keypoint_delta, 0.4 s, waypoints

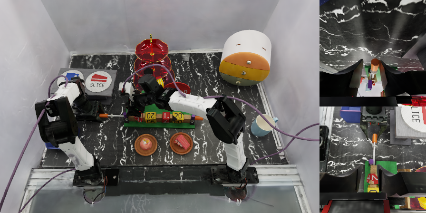R -165 805 461, -88 48 2, 3 0 100, 40. L -319 900 473, 10 99 -4, 0 4 100, 40. Camera 940, -2 86 51, 100 2 0

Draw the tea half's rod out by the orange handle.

R500503500500500505500500496 L500485500515498507513499498
